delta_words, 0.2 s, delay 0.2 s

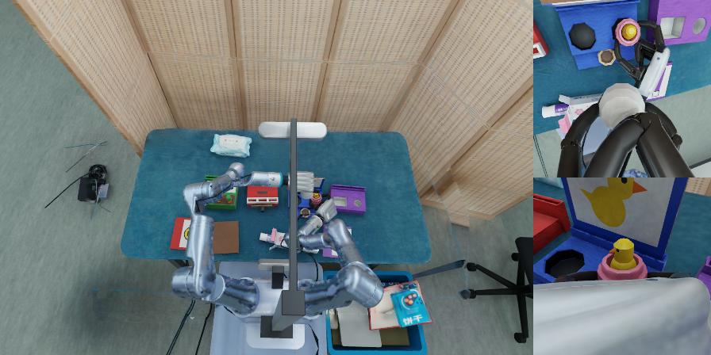R 235 1312 578, -41 41 81, 89 -1 46, 49, tips -10 92 122, -25 130 144, -25 80 84, -39 82 69, -57 80 62. L 167 1145 538, 24 94 -26, 95 -28 -12, 49, tips 30 88 122, 57 127 143, 46 80 85, 53 84 62, 67 80 48. Camera 1366, 0 88 47, 100 0 0

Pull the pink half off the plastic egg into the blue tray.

R left 1 down 9 away 1 tipaway 0 close 11t500500500i500500500 L right 0 tipaway 0 close 11t500500500i500500500
